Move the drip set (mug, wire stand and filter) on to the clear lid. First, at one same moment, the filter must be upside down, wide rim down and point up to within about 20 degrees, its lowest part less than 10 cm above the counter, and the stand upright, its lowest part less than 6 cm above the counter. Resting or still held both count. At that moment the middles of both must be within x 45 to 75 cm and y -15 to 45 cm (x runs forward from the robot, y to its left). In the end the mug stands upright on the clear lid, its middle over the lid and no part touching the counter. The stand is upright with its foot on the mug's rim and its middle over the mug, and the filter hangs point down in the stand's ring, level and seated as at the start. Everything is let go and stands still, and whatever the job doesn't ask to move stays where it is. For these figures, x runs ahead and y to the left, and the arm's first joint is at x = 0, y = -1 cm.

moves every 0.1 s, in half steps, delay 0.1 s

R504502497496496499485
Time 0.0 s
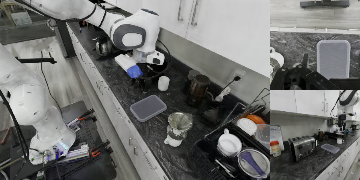C542 R501618378488599493449500586088e404509344

R505506495492490499485
R519516487473472496472
R532526480457454492482
R543536478444436491471
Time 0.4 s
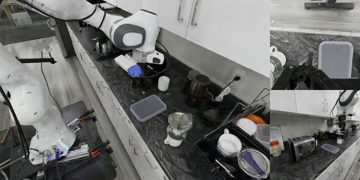C542 R502619376490598485443506582069e405509345

R554540481440428492478
R560542480439420496473
R564542477441418498482
R566542477442416502482
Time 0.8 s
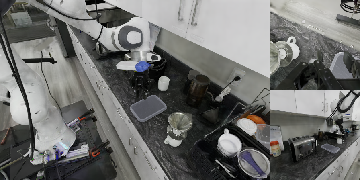C542 R507625372505589455420531551039e411510351

R562542478444414505490
R558542478447412509500
R554542479447412511500
R551542477449410513500
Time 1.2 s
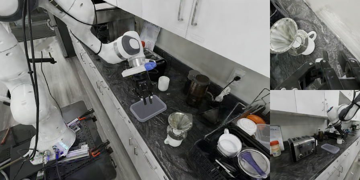C542 R516631368528573437407537502025e418512356

R550540479450410517500
R548542480452410519500
R549542477453412522500
R547540474457414524500
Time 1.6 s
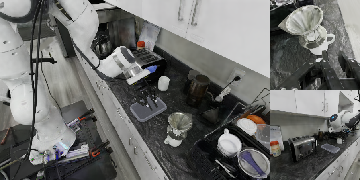C542 R524637366553558438416525451026e422513359

R545540474459418524500
R534530479468438520500
R522520485478458515500
R511510494487476510500
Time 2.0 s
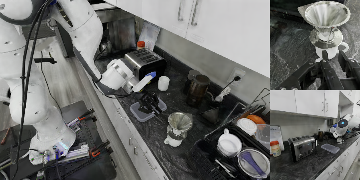C542 R530643363570552451440505420026e426514358

R508502499495486507500
R504500497499492504500
R503500496
R503500494
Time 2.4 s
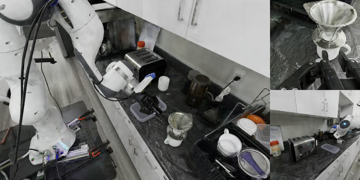C542 R531644363572552453445501416026e427514358

R503500494
R501498494
R501498496
R500496498
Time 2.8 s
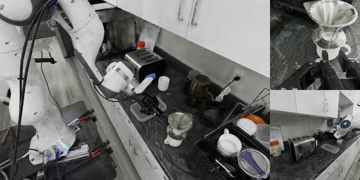C542 R531644362571553454446500416026e427514358

R500494500
R500494502
R500494502
R500496500
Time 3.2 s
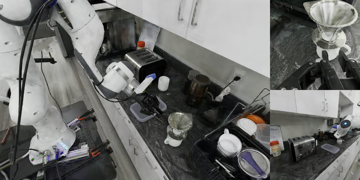C542 R531644362572553455446500416026e427514357

hold
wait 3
R501502494
R505504489
R519510475
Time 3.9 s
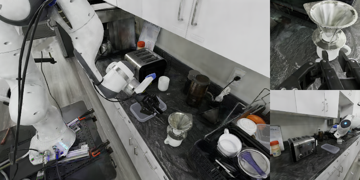C542 R532644362572553455446500416026e426514357

R529518462500502500500
R543530456
R555540458
R562550467
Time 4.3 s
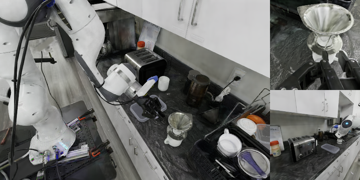C542 R534644356571553454447499415026e428515356

R565556475
R557550486
R546542494
R533532504
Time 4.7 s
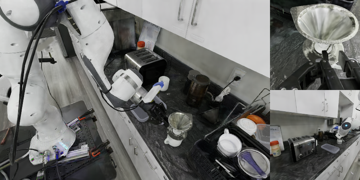C542 R540649350571553454446498416026e434517357

R523522507
R517518510
R515514508
R515514508504502497474
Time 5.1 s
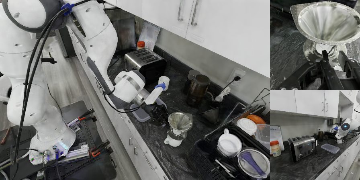C542 R542650350571553454446498416026e437519358

R515514508504502497474
R513514506502502498476
R509512505502502498486
R505508505
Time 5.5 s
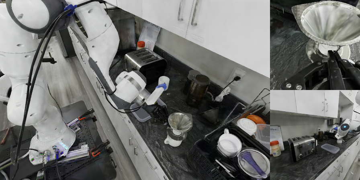C542 R544651351571553454446500416004e438520358

R498508502
R496508503
R494508501
R494508501
R494508501
R494508501
R494508501
R494508501
R487494510498498502497
R480480519
R453462553498490502497
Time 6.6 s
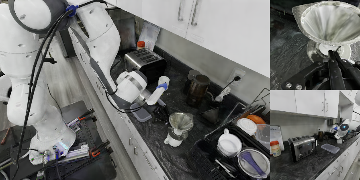C542 R544651351571553454445501416003e438520359

R427444584498484502497
R398444610498480502497
R381446621496478501497
R372450618496478499497
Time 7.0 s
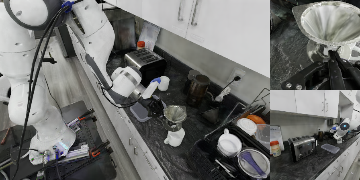C542 R537650365574555461453502412003e434518360

R371456610494480497497
R375458605491480495497
R381460603491480495497
R383462602493480495497
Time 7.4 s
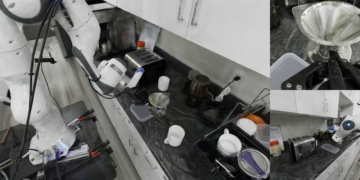C542 R520649386578556472465502406003e424514362

R386462602493480493497
R388462600493480493497
R390464599493480493497
R392472599493480493497
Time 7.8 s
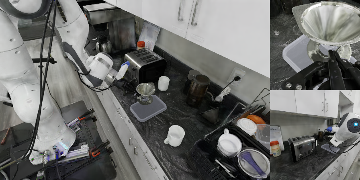C542 R504649406581556482477502403003e418513364

R394480599493480493497
R401518592493482493497
R409556589493484493497
R437594561493490495497
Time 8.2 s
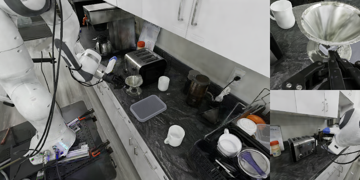C542 R487650424583555493490502401003e415514370

R463620539493496495497
R490614519495500495497
R507600507495502495497
R515566504497502492497
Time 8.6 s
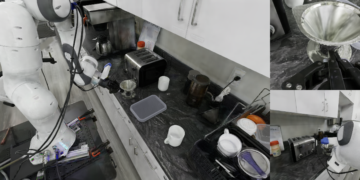C542 R478666430583556495494501400003e422522383

R517534504497502492497
R516508502499502492497
R510500499497500494497
R507498495
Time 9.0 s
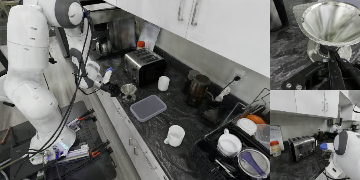C542 R480674432584555495493501400003e427528390

R505498493
R505498493497500496523
R505498493497500496523
R505498493497500496522
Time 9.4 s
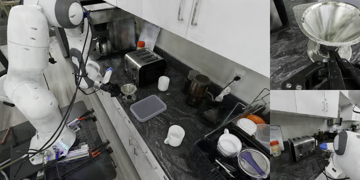C542 R480674432584555494493501400008e427528391

R505494495497500496512
R506490497
R504488499
R502488500
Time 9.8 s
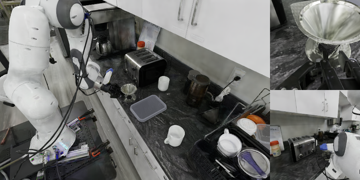C542 R480675431584554494493500400025e428529391

R502490500
R502492498
R500492498
R500494498
R500494498
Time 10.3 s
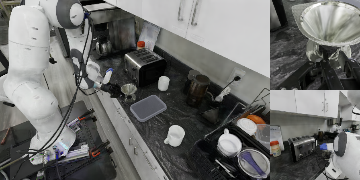C542 R480674431584553494493500400025e427529391

R490490497
R481488496
R451472498
R425456498
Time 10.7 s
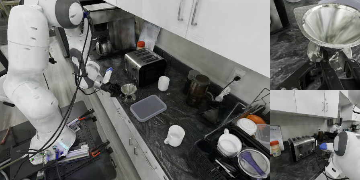C542 R480673432585553494493501400025e426528391

R424448504507510495500
R437446508517518490500
R472456516536536481506
R499470520553552473506
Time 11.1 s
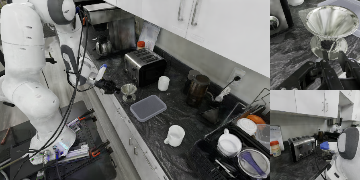C542 R471666434586551493488507401026e420525390

R518484530564562465507
R525496539570566462500
R526508543571566458500
R528516545573564454500
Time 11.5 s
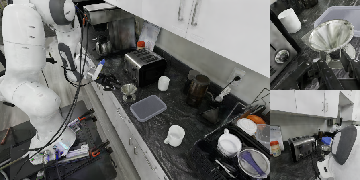C542 R473659438591538484467542415033e419527394

R528518543574562448500
R528520543573558444500
R528518543572554438500
R528518545572550436500
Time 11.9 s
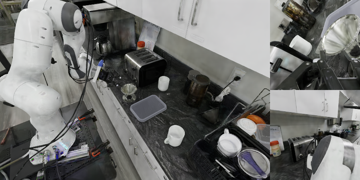C542 R478656444593523470464578449034e419537404

R526518543570544434500
R526518541568538432500
R518522530551530447500
R511524521535522461500
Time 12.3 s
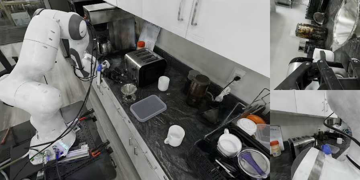C542 R483654451590506458488598487034e418549414

R501526508519516479500
R496524501509512491500
R493520495503510496500
R493518493502508498500
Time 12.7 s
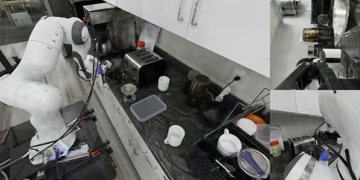C542 R485655454589500454500600500034e417557418

R495518491500508500500
R495520491500508500500
R495518493498506500500
R497514494
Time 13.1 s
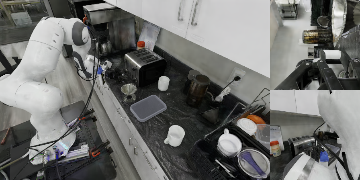C542 R484656453588500452500600500034e417558419

R498508498
hold
hold
R500496500
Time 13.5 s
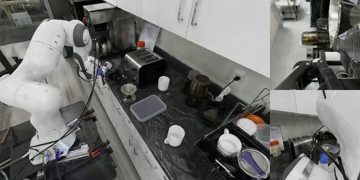C542 R484657453587500451500600500034e418560419

hold
hold
hold
hold
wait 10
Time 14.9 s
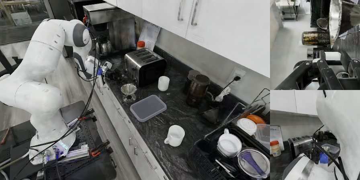C542 R484657453587500451500600500034e418560419

hold
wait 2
R506504499
R510506497
R527510488
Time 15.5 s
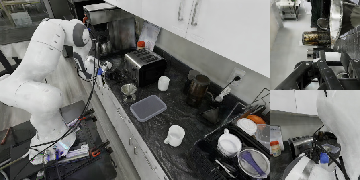C542 R484657452587499451500600499034e418559419

R544516482
R559518474
R569516471
R569512473
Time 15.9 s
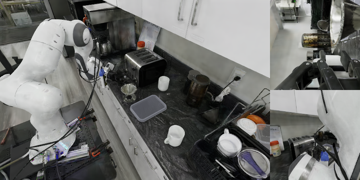C542 R489658449586499449501600498034e419559419

R567508475504496501500
R549506485504494501500
R533504494504494499500
R518504502504492499500
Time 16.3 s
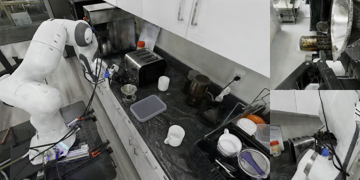C542 R497658444585499448500600498034e423558417

R511506507504492499500
R509506509504492499500
R509506509504494499500
R509506509504494499466
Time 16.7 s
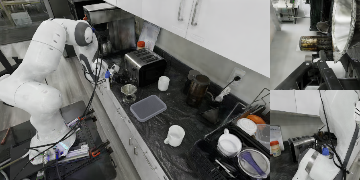C542 R498658443586499448500600498034e423558417

R509506509504494499466
R507506507504496499469
R504504503502498500478
R502504502502498500488
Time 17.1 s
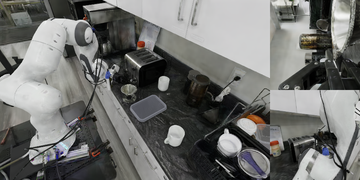C542 R499659444587499450500600499007e423558417

hold
hold
hold
hold
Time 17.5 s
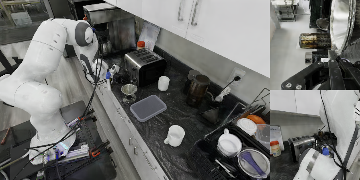C542 R499659444587499451501600500003e424558417

hold
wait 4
R500490500
R500478500
R500444498
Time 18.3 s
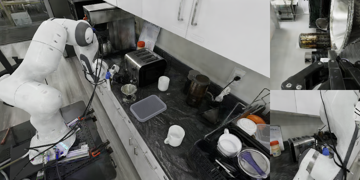C542 R499659445587500451500600500003e424557416

R500412498
R499404496494502503497
R497408494491502505497
R483436494465502523497
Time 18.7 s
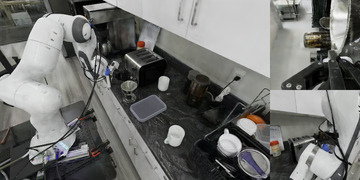C542 R500650446587500451501600502003e423552414

R469464492439502538497
R453482494407500559497
R441492494386500572497
R435492495373498579497
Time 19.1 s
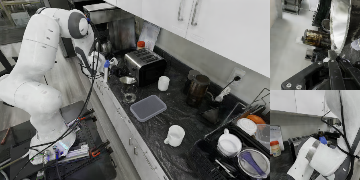C542 R496645446588503453482595473003e421546411

R433488495368496582497
R432484493364494583497
R432482493364492583497
R434484491362490583497
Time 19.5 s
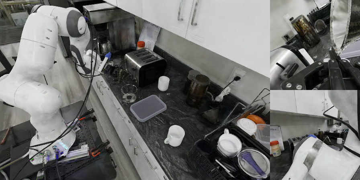C542 R486646447588509454455546423003e419544410

R434484491362490583497
R436484490362488583497
R436486492362486583497
R434496493362482583497
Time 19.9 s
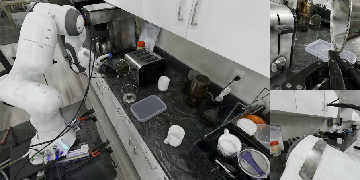C542 R476646448588514454460469414003e418542409

R434506493362480583497
R436536490367480580497
R440560490373480575497
R456562490401486558497
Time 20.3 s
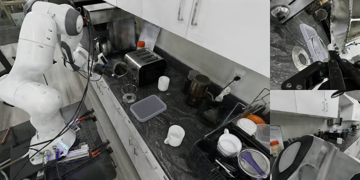C542 R467649449587519455495412452003e417541409

R469558492427492542497
R483540494455500524497
R492522499472504514497
R498510500483506508497
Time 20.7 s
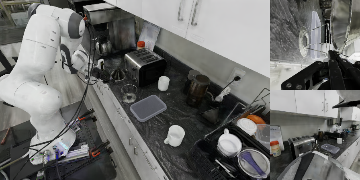C542 R462656447587521455516403484003e417545411

R498504500489506506497
R498502500490506503497
R496502501490506503497
R496502501492506501497
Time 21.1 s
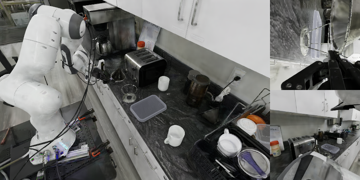C542 R462657448586522455518402487003e418546412

R498502498494506501497
R498500498
hold
hold
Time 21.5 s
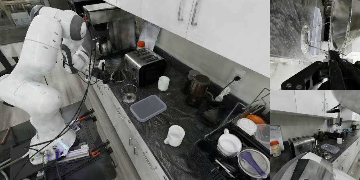C542 R462657447585521452519402490003e418547412

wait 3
R502488502509500493497
R508478501519502487497
R526448499552510465497
R544420496581518445497
